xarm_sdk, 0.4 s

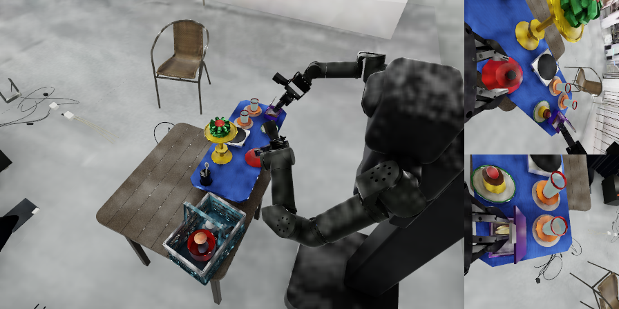R 483 -456 193, 50 7 -86, -6 -99 -11, 25. L 443 -96 235, 54 -49 -69, -67 -74 0, 55. Camera 228 750 1192, 26 -60 -75, -92 -39 0
right.set_servo_cartesian([482.8, -456.4, 193.3, -172.5, -29.6, -7.4])
right.set_gripper_position(196)
left.set_servo_cartesian([442.8, -96.3, 235.1, -179.7, -46.4, -42.5])
left.set_gripper_position(439)

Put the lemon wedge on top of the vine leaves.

right.set_servo_cartesian([494.5, -454.7, 186.1, -172.2, -29.8, -7.6])
right.set_gripper_position(192)
left.set_servo_cartesian([442.8, -96.6, 235.2, -179.7, -46.5, -42.5])
left.set_gripper_position(441)
